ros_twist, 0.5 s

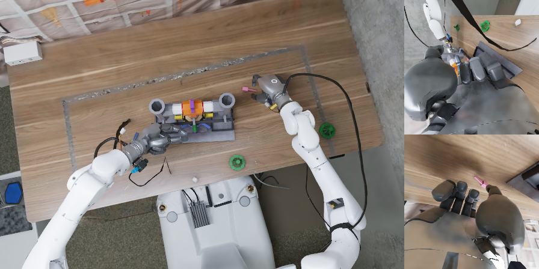R 638 -265 61, 14 26 -96, -94 35 -4, 26, tips -48 -141 238, -46 -177 238, -11 -127 172, 11 -127 167, 23 -134 139. L 470 40 300, -39 -89 -24, 53 0 -85, 33, tips -73 143 220, -72 186 221, -32 148 127, -13 151 125, 2 166 111. Camera 290 20 1384, 16 -3 -99, -21 -98 0

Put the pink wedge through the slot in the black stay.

right_twist: {linear: {x: 0.026, y: -0.004, z: -0.009}, angular: {x: -0.03, y: 0.08, z: -0.01}}
right_gripper: {position: 0.026}
right_thumb: {thumb_x: 0.000, thumb_y: 0.000, thumb_z: 0.000}
right_index: {index_x: 0.000, index_y: 0.000, index_z: 0.000}
right_middle: {middle_x: 0.000, middle_y: 0.000, middle_z: 0.000}
right_ring: {ring_x: 0.000, ring_y: 0.000, ring_z: 0.000}
right_little: {little_x: 0.000, little_y: 0.000, little_z: 0.000}
left_twist: {linear: {x: -0.005, y: 0.000, z: 0.005}, angular: {x: 0.00, y: -0.07, z: -0.06}}
left_gripper: {position: 0.035}
left_thumb: {thumb_x: 0.000, thumb_y: 0.000, thumb_z: 0.000}
left_index: {index_x: 0.000, index_y: 0.000, index_z: 0.000}
left_middle: {middle_x: 0.000, middle_y: 0.000, middle_z: 0.000}
left_ring: {ring_x: 0.000, ring_y: 0.000, ring_z: 0.000}
left_little: {little_x: 0.000, little_y: 0.000, little_z: 0.000}
